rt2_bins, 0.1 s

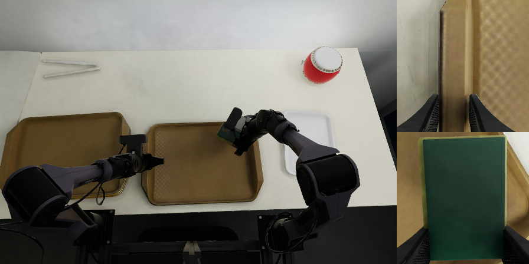R 307 -174 75, 11 22 -97, 89 -46 0, 56. L 220 165 38, 33 -7 -94, 8 -99 10, 27. Camera -12 -13 942, 36 -1 -93, 3 -100 2

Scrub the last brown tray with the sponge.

0 129 139 128 129 128 134 216 128 128 128 128 128 128 255
